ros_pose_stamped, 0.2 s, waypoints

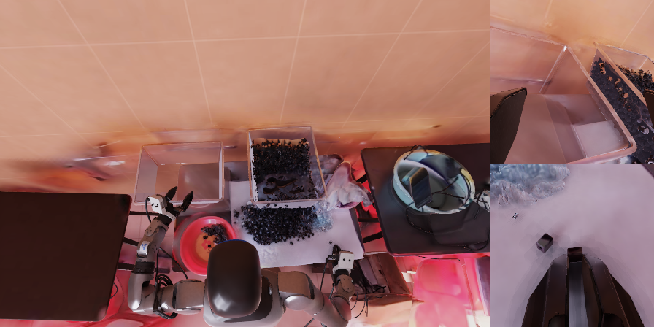R 119 -387 9, 88 -15 -45, -17 -99 1, 8. L 331 192 225, 86 -49 -10, -41 -80 43, 79. Camera 23 -13 1073, 43 -3 -90, -7 -100 0
right_pose: {position: {x: 0.1189, y: -0.3870, z: 0.0088}, orientation: {x: 0.850, y: -0.069, z: 0.520, w: 0.046}}
right_gripper: {position: 0.0079}
left_pose: {position: {x: 0.3309, y: 0.1922, z: 0.2246}, orientation: {x: 0.740, y: -0.028, z: 0.596, w: 0.311}}
left_gripper: {position: 0.0790}

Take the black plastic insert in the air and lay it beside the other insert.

right_pose: {position: {x: 0.1161, y: -0.3866, z: 0.0052}, orientation: {x: 0.854, y: -0.075, z: 0.513, w: 0.044}}
right_gripper: {position: 0.0229}
left_pose: {position: {x: 0.3308, y: 0.1923, z: 0.2248}, orientation: {x: 0.740, y: -0.028, z: 0.596, w: 0.311}}
left_gripper: {position: 0.0798}
